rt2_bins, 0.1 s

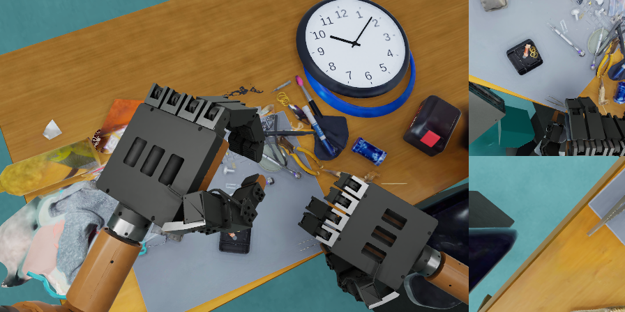R 509 -89 43, 15 5 -99, -93 -32 -15, 31, tips -95 -78 145, -90 -106 148, -66 -124 146, -37 -91 42, -18 -109 35. L 588 58 252, -11 -71 -70, 99 -3 -13, 33, tips -96 78 145, -91 108 145, -68 125 143, -37 90 42, -19 109 35. Camera 444 150 760, 29 -12 -95, -10 -99 10

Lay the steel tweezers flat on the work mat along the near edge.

0 128 127 127 128 128 126 204 128 128 128 128 128 128 128 128 128 128 128 128 128 128 128 128 128 128 128 128 128 200 128 128 128 128 128 128 128 128 128 128 128 128 128 128 128
